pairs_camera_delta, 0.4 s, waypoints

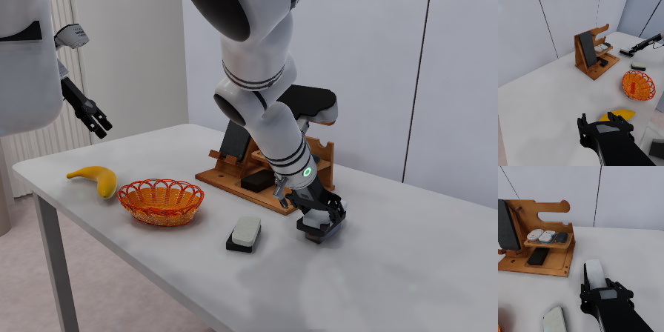R 123 80 697, 37 52 77, 83 20 -53, 47. L -338 -87 942, 57 74 36, 12 35 -93, 61. Camera 371, 0 -94 -35

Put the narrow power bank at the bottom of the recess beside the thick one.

R: position x=-11 y=-20 z=-2 rotation rx=+0.1 ry=+0.2 rz=+0.5 grip=-15 | L: position x=+0 y=+0 z=+0 grip=+1
